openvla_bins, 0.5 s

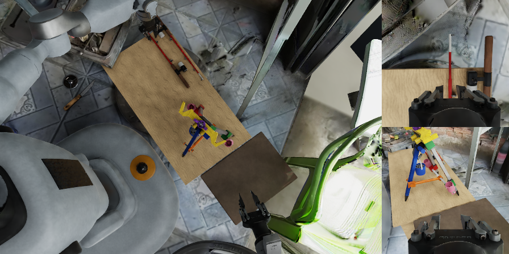R 189 233 1060, -20 -61 77, 97 -24 6, 39. L -168 -392 1359, 0 23 97, 82 -56 13, 26. Camera 1424, 0 -21 -98

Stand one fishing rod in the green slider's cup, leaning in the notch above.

128 128 128 128 128 128 100 128 129 133 128 128 128 64
